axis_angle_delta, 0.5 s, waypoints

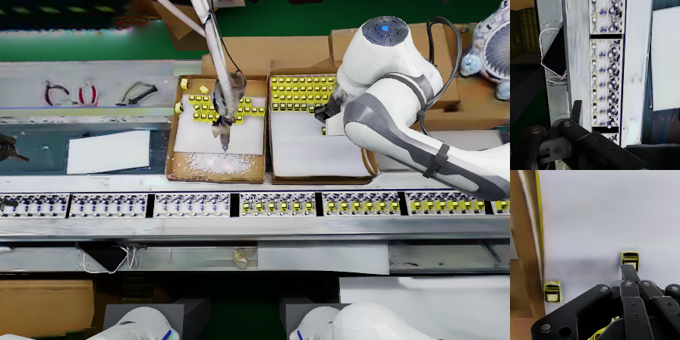R 537 -262 56, 1 -2 -100, -2 100 -2, 0. L 338 433 201, 0 0 -100, 100 0 0, 88. Camera 191 -54 762, 29 1 -96, 0 -100 -1

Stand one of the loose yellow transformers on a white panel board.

right position: 1.4 0.8 -0.4; rotation: 0.73 -0.02 0.68 1.3; gripper: 0.0
left position: 0.0 0.0 0.0; rotation: -0.02 0.96 0.26 0.3
